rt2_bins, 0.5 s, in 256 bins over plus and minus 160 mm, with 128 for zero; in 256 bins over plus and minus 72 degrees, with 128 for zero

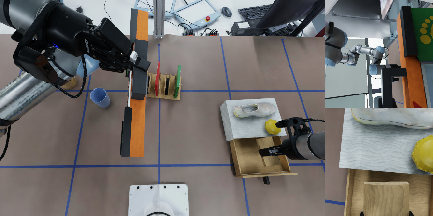R 249 -453 143, 2 5 -100, 13 -99 -5, 66. L 380 29 549, -33 -90 -30, 10 28 -95, 15. Camera 191 -3 820, 35 -2 -94, -2 -100 2

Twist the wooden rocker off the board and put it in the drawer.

0 128 129 128 128 128 128 177 128 128 128 128 128 128 255
